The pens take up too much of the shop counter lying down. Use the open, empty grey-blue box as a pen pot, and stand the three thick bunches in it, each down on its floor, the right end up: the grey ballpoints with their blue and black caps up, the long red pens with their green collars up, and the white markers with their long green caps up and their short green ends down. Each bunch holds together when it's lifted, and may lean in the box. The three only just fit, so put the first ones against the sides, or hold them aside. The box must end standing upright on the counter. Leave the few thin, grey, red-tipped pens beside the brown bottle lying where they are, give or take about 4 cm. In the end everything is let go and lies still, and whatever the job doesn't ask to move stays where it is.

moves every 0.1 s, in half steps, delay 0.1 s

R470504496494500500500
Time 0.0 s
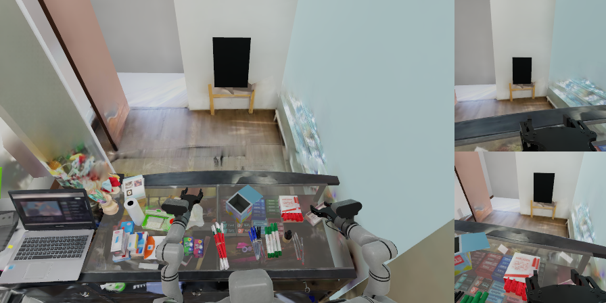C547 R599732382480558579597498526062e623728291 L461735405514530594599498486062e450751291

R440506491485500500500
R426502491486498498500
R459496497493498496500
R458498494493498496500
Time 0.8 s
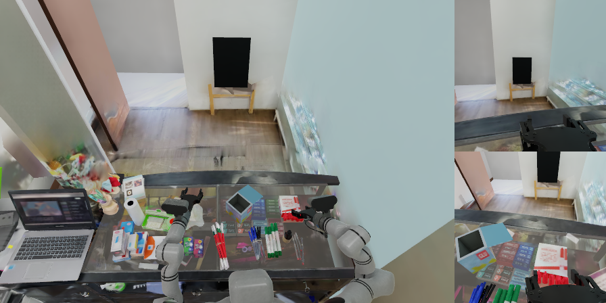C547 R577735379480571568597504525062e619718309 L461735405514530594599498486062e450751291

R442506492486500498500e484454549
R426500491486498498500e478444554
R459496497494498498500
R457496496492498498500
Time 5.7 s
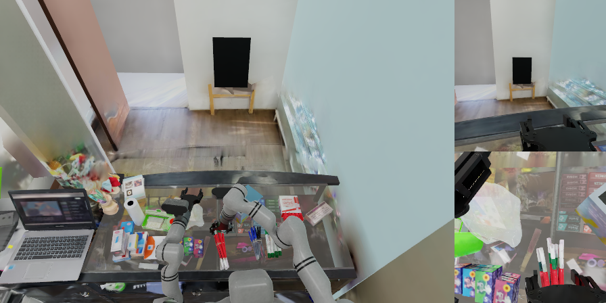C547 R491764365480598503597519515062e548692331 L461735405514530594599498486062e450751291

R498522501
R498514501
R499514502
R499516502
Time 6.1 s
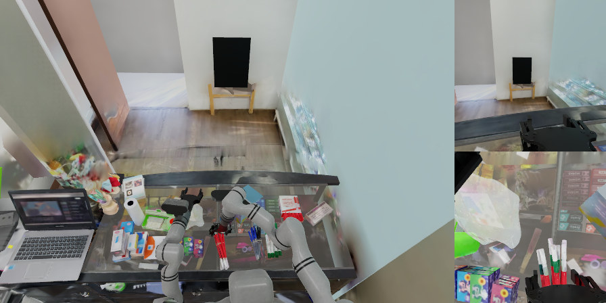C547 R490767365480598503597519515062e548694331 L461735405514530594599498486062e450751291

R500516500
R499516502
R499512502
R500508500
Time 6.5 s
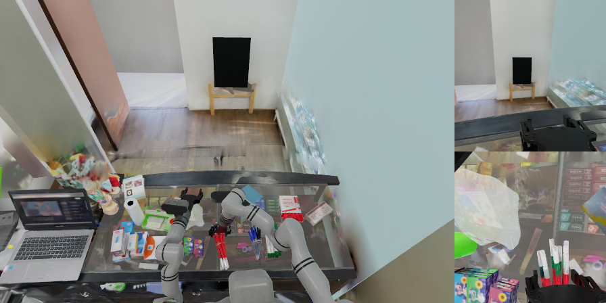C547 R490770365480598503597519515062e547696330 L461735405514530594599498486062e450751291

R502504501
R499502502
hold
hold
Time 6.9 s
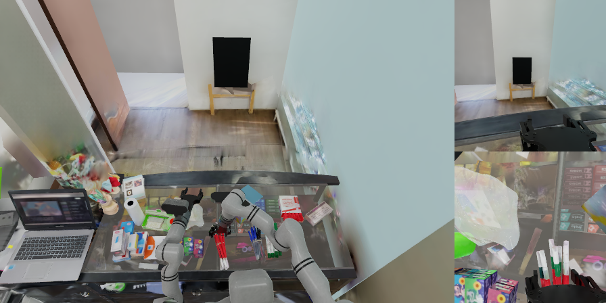C547 R490770365480598503597519515062e547696330 L461735405514530594599498486062e450751291

hold
hold
R500500500500500500460
R502500501500500500460
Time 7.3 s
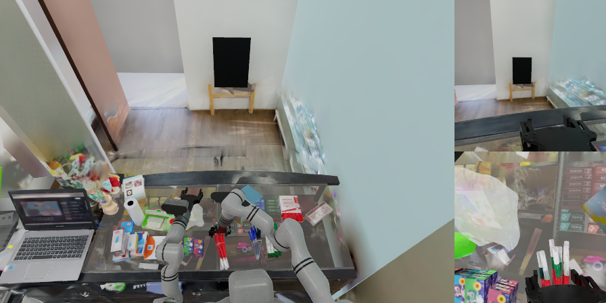C547 R490770365480598503597519515049e547696330 L461735405514530594599498486062e450751291

R502500501500500500460
R502500501500500500460
R502500501500500500460
R502500501500500500460
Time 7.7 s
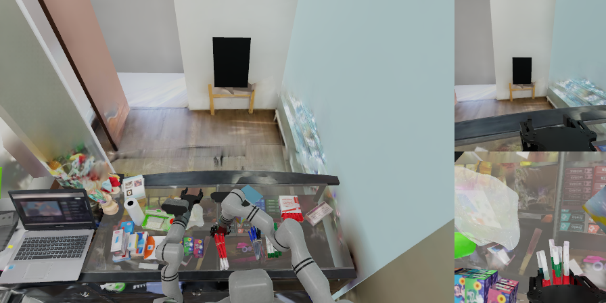C547 R489770365480598503597519515047e547695330 L461735405514530594599498486062e450751291

R502478501
R500456500
R498418508514494508490
R501396511529488516490
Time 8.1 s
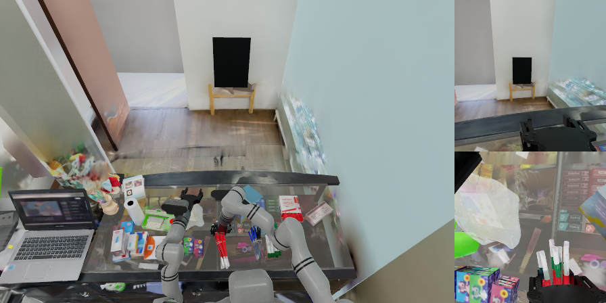C547 R489762364479598506597520517047e551693332 L461735405514530594599498486062e450751291

R510392522534486520490
R517394528534488518490
R518398532534490518490
R517404534534488518490
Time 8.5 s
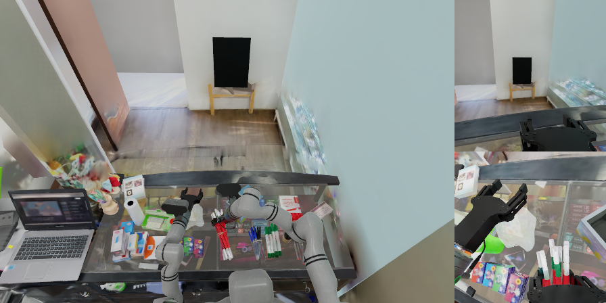C547 R491740369464590526591527532047e566691336 L461735405514530594599498486062e450751291

R519414535534490518490
R519418535534490520490
R519428535534488520490
R521436537534490518490
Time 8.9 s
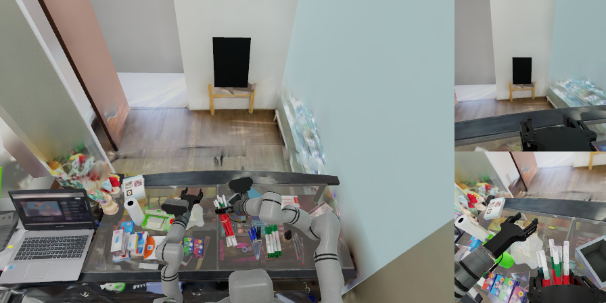C547 R494725375452577541585529545047e577691336 L461735405514530594599498486062e450751291

R521446535532490518490
R520450533534490518490e558550487
R522456533534490520490e555560480
R518464530532488519490
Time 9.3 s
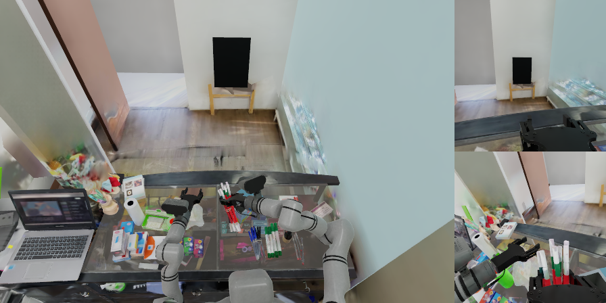C547 R498713382437555555575525561047e591700333 L461735405514530594599498486062e450751291

R520470533530490519490
R518472530532490519490
R518476530532490519490
R518480530529490521490
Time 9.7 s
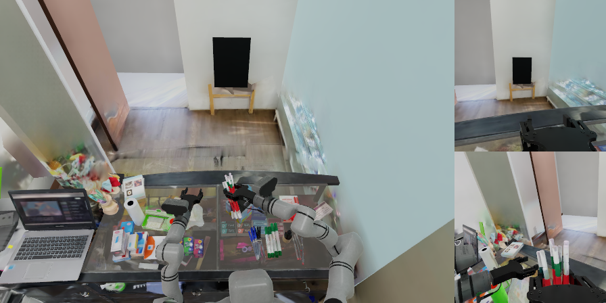C547 R502707389427533560567517572047e601712327 L461735405514530594599498486062e450751291

R513488518515494515490
R513496518513496514490
R511492520521492514490
R515500521516494515490
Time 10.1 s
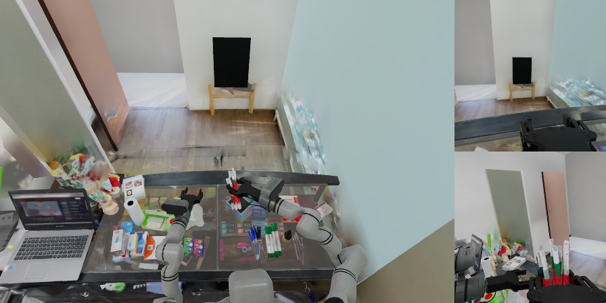C547 R504704392422519559562512578047e605721320 L461735405514530594599498486062e450751291

R512502518513496512490
R509504513510498509490
R509504513508498509490
R507502512510496509490
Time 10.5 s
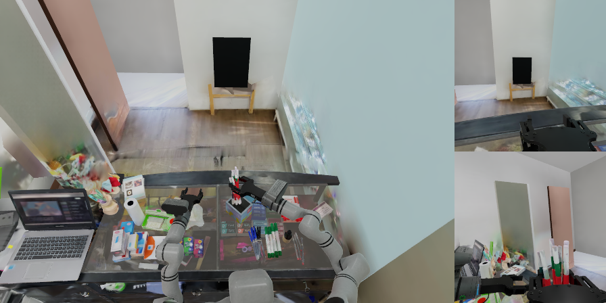C547 R506705396418506558558506581047e606727315 L461735405514530594599498486062e450751291

R507504512509496511490
R507504510506498510490
R505502505500500506490
R501496502
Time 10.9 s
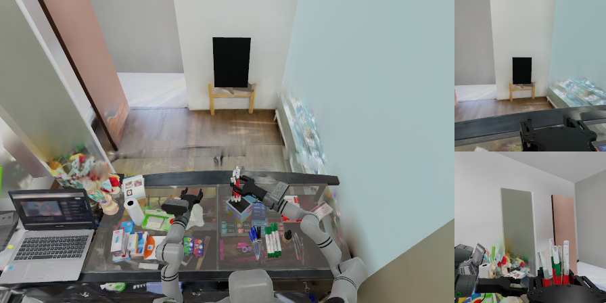C547 R507707397417500556556504583047e606730313 L461735405514530594599498486062e450751291

R501494502
R499496502
R500496500
R500494500
R500496500
hold
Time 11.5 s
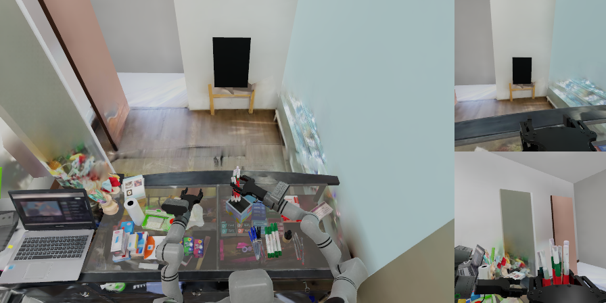C547 R507706398417500556556505583047e605731312 L461735405514530594599498486062e450751291

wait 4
R498512501500496500490
R497526503500492500490
R498538506496494501490
R499540502
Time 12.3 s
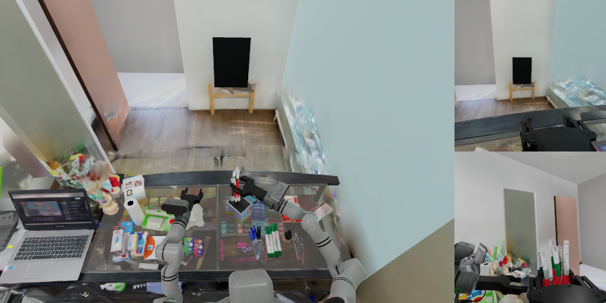C547 R507710398415499553553503585047e603733312 L461735405514530594599498486062e450751291

R498548501
R497556503
R495560503
R495554503
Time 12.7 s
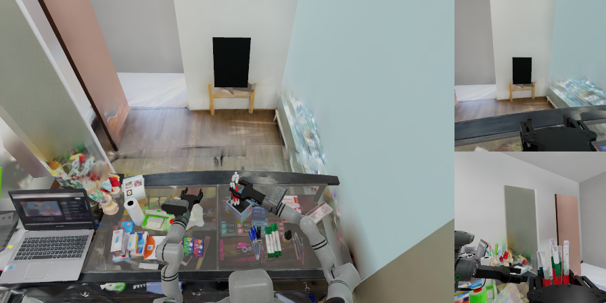C547 R506720398415499553553502585047e599738309 L461735405514530594599498486062e450751291

R495538503
R498532501
R498530501
R498530501
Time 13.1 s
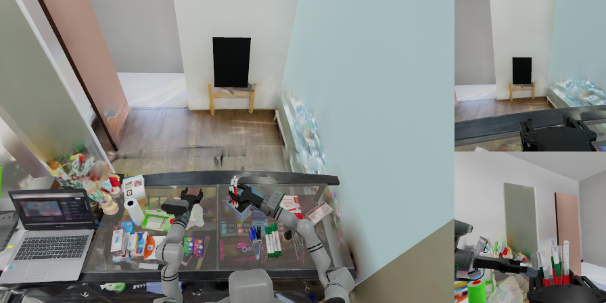C547 R505726399415499553553503585047e596741307 L461735405514530594599498486062e450751291

R498520501
R500518500
R500518500
R500520500
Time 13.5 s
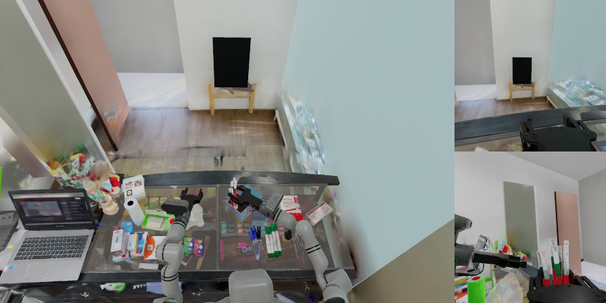C547 R505729399415499553553503585047e594742306 L461735405514530594599498486062e450751291

R501516498
R501514498
R502514501
R502512501e509498498
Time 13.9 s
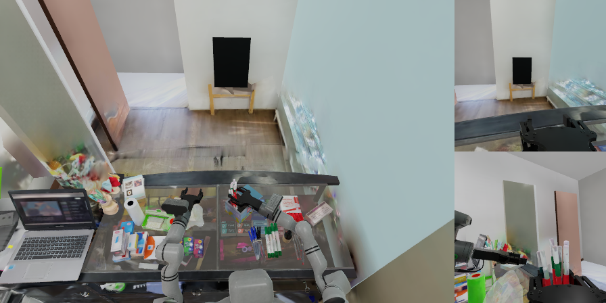C547 R505732399415499553553504585047e593743305 L461735405514530594599498486062e450751291

R501506498e511496499
R504504501
R504504501
hold
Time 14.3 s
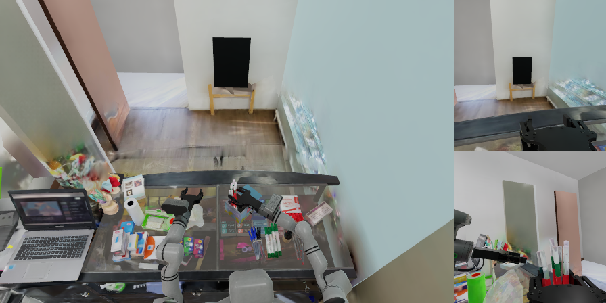C547 R504732399415499553553504585047e594743305 L461735405514530594599498486062e450751291

hold
hold
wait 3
R500500500500500500516
R500500500500500500516
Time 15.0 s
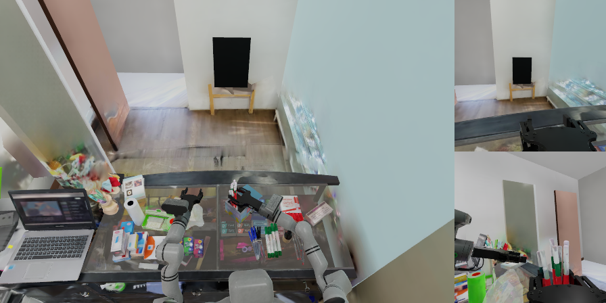C547 R505732399415499553553504585048e594743305 L461735405514530594599498486062e450751291

R500500500500500500513
hold
hold
hold
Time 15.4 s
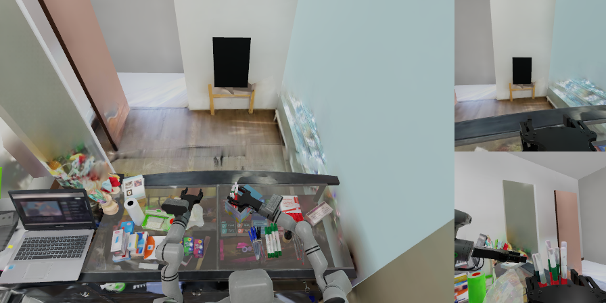C547 R505732399415499553553504585061e594743305 L461735405514530594599498486062e450751291

hold
R515500490
R533500480
R548500470
R556500464
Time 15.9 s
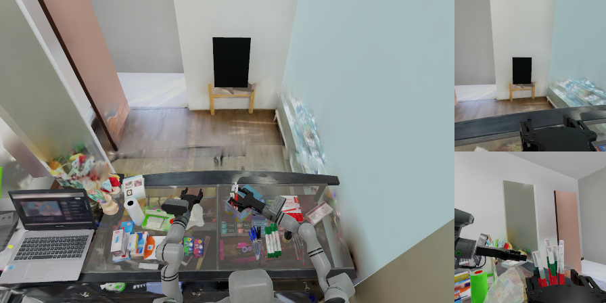C547 R509732396415499553553504585061e598743302 L461735405514530594599498486062e450751291

R551502469486506492500
R543502475474512482500
R533500478478514475500
R532506482478514475500
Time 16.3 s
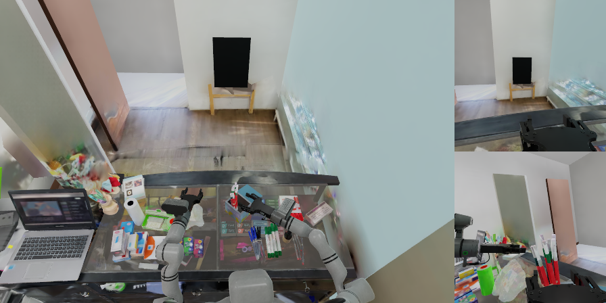C547 R519734390420516558560517578061e612736299 L461735405514530594599498486062e450751291

R523508479480512474500
R517510478479510473500
R512514479476510474500
R510512480476510476500
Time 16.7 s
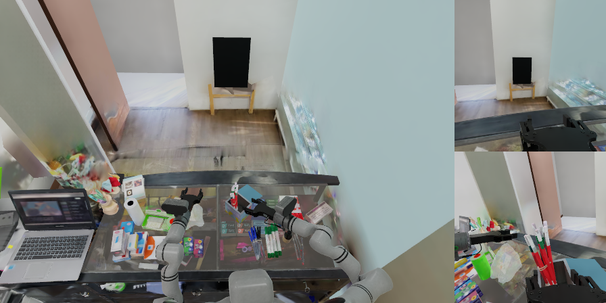C547 R523737386430540559570522568061e619723304 L461735405514530594599498486062e450751291

R507514477475510478500
R506514479473510478500
R506514479473510478500
R505512481473512480500
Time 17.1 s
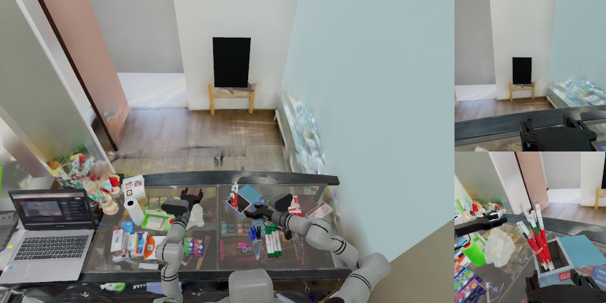C547 R526741381443562554579525556061e616713315 L461735405514530594599498486062e450751291

R505516481473512480500
R505514481473512480500
R505516481471512479500
R505516481471512479500
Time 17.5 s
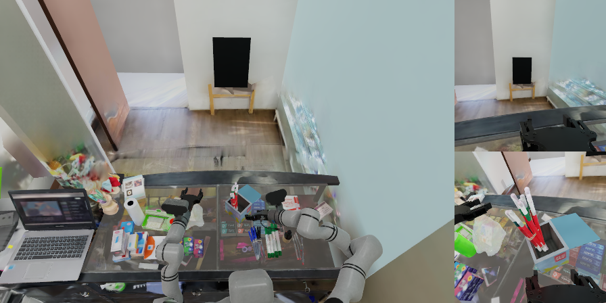C547 R528746377458580543588524542061e608702325 L461735405514530594599498486062e450751291

R504514480472512482500
R502516480472512482500
R502518480470512481500
R502518478468512482500
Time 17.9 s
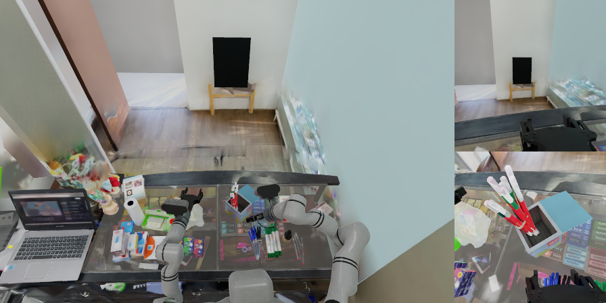C547 R530750373474593527594518528061e597694332 L461735405514530594599498486062e450751291

R502520478469512483500
R502520480470512481500
R496512486482506489500
R495508488484506491500
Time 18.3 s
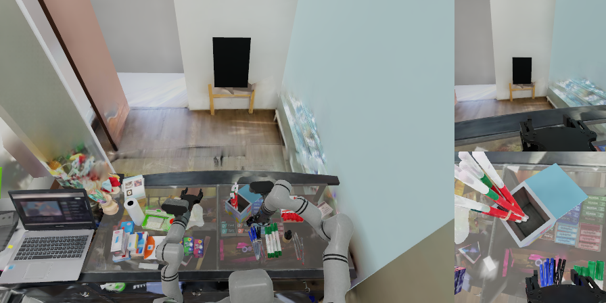C547 R531753370485598512598513517061e586690335 L461735405514530594599498486062e450751291

R502514486480508488500
R500514485482508489500
R497508489490502493500
R498506491490502493500
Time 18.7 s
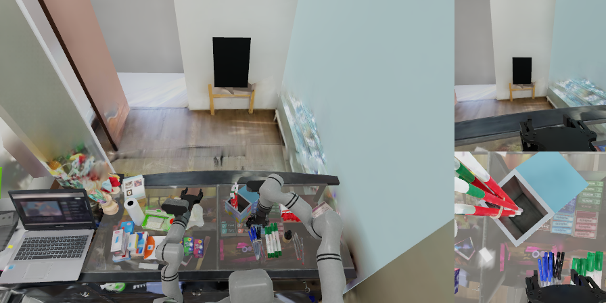C547 R532756367493600500599507511061e576688336 L461735405514530594599498486062e450751291

R501508490486506492500
R499510487484506489500
R499510487484506489500
R496506493491504493500
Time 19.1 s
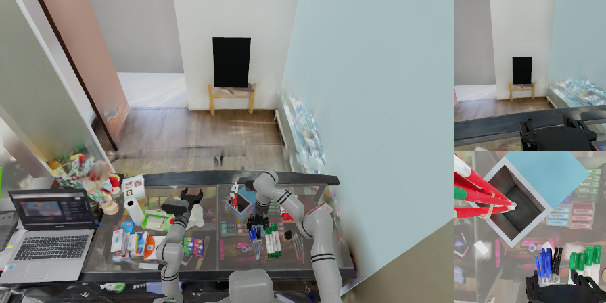C547 R533757366498600490600502507061e569686336 L461735405514530594599498486062e450751291

R497502497
hold
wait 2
R501522496
R500540494
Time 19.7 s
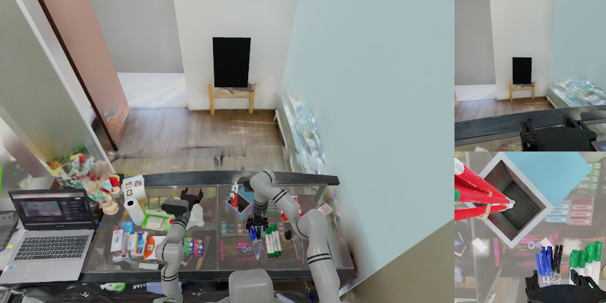C547 R532759365500599488600500505061e566687336 L461735405514530594599498486062e450751291

R502534494
R501526496
R501526498
R501528498
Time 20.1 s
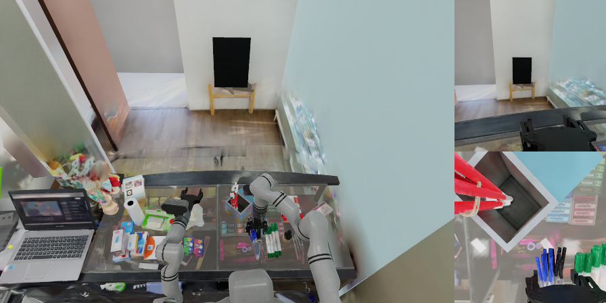C547 R533765364500599488600500505061e567690336 L461735405514530594599498486062e450751291

R498524499
R498514499
R499512498
R501514498
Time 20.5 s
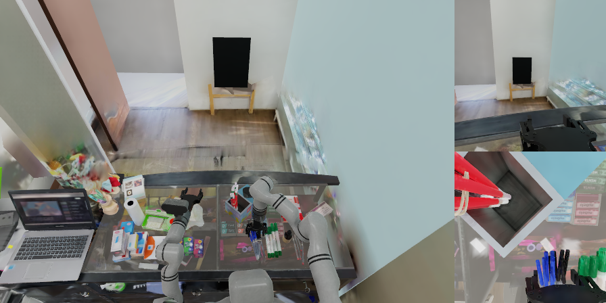C547 R533768364500599488600500505061e568693336 L461735405514530594599498486062e450751291

R501516498
R500516500
R498514499
R498508499
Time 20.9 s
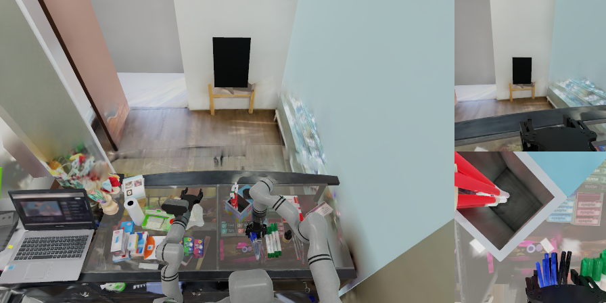C547 R533771364500599488600500505061e568694336 L461735405514530594599498486062e450751291

hold
hold
hold
R500500500502500501460
R500500500500500500460
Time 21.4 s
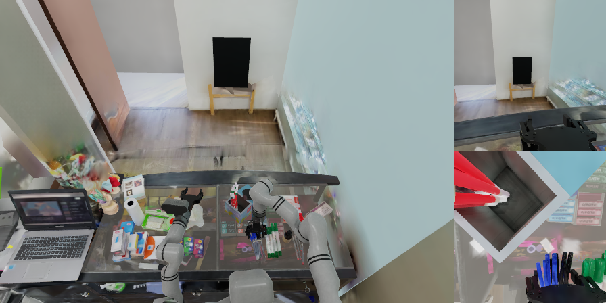C547 R532771363500599488600500506052e568695336 L461735405514530594599498486062e450751291

R502500501500500500460
R500500500500500500460
R498500499500500500460
R500478500
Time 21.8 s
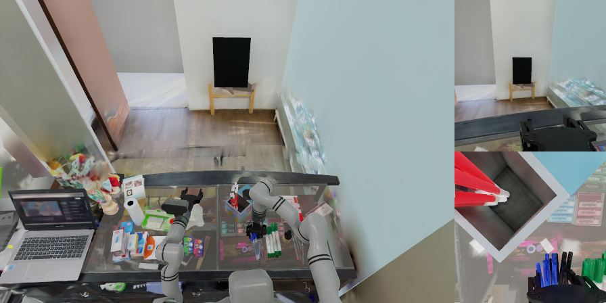C547 R533771364500599488600500506052e569694336 L461735405514530594599498486062e450751291

R500456500
R496432507514494508490
R494420515527490514490
R498418520533486516490
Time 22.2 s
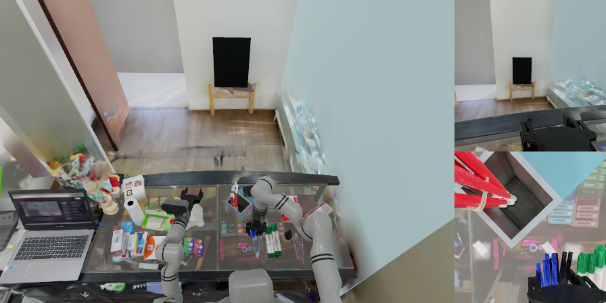C547 R531760365495600497599505509052e574690336 L461735405514530594599498486062e450751291

R499418527533488516490
R493420531533488516490
R492422535533488516490
R490428535533488516490
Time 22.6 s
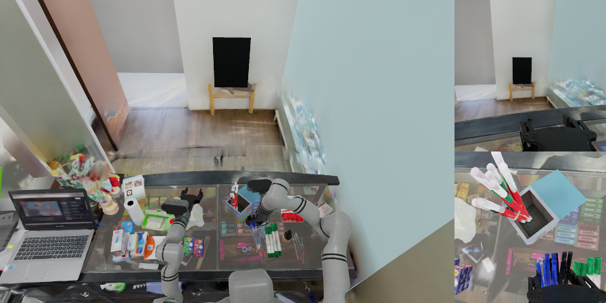C547 R529743370483597519597513521052e586685335 L461735405514530594599498486062e450751291

R492432535533490516490
R490438535533490516490
R490442535533488516490
R491450531533488516490
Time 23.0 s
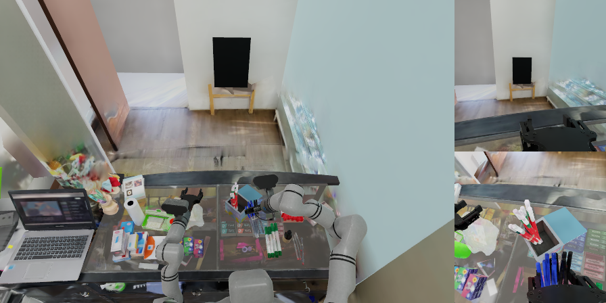C547 R526730377470587539593518533052e595684332 L461735405514530594599498486062e450751291

R491454531531490515490e537528488
R490462528531490515490e535536487
R486468527531488515490
R489474524531488515490
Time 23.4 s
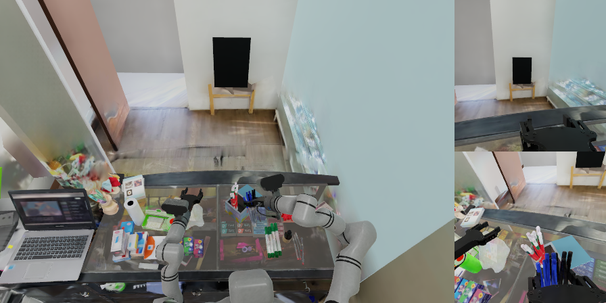C547 R524722382458574553588519543052e602689330 L461735405514530594599498486062e450751291

R488474526532490518490
R490482522531488515490
R488486521531488515490
R488490521531488517490
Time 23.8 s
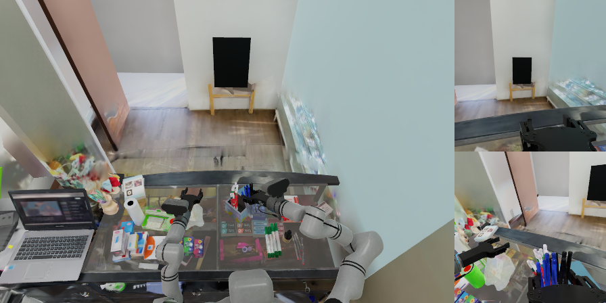C547 R520716388445552565581515556052e610702324 L461735405514530594599498486062e450751291

R486494521531488517490
R490502520528490518490
R490506514523492515490
R493506510517494513490
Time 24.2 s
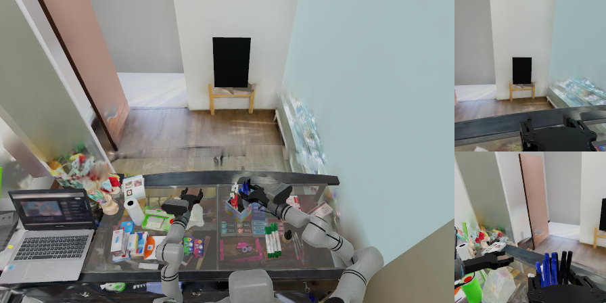C547 R518716392435531569575511565052e614716316 L461735405514530594599498486062e450751291

R491504510516494511490
R497508512514496510490
R497508510514496510490
R497508512514496508490
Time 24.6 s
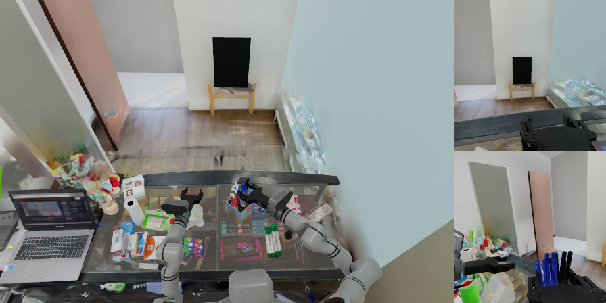C547 R516717394430518569571507570052e614724310 L461735405514530594599498486062e450751291

R498506508507498506490
hold
hold
hold
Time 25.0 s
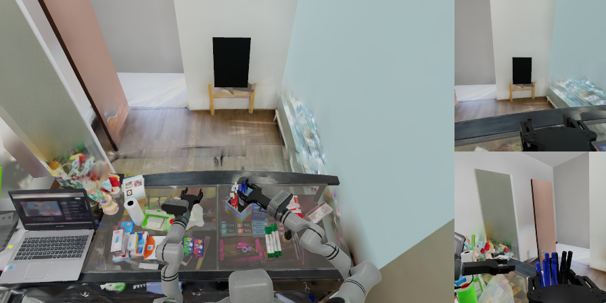C547 R516718395429515569570507571052e614727308 L461735405514530594599498486062e450751291

hold
R501512504501502498490
R500524508
R498536506
R496536505
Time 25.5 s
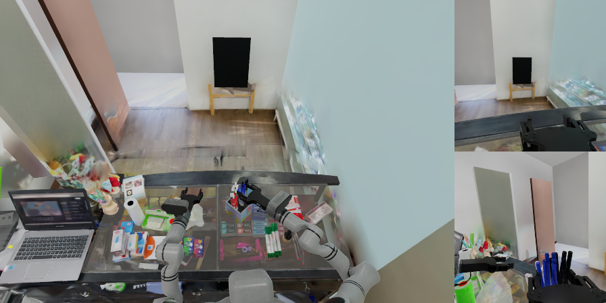C547 R516722396430515569571506570052e613729307 L461735405514530594599498486062e450751291

R496544505
R494550507
R496554507e484528485
R494548507
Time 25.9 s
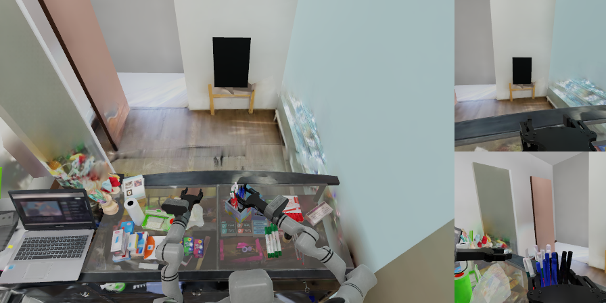C547 R515731397430515570571505571052e611733304 L461735405514530594599498486062e450751291

R495534503
R497526503
R497522503
R497524503
